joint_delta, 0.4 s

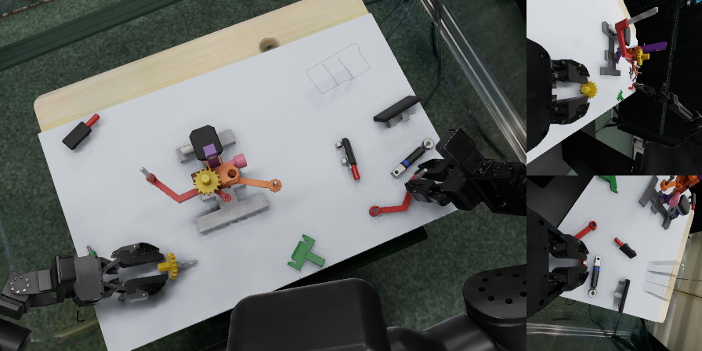R joints -42 -115 82 -137 -74 17 -3, 271 -373 27, 45 23 -86, 47 -88 1, 16. L joints -60 73 -100 -93 51 -27 -58, 303 176 34, -14 -91 -40, -99 12 8, 30. Camera 131 40 1046, 25 -12 -96, -39 -92 1

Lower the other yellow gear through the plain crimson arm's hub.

R500500500500500500500484 L502495499498497501505470
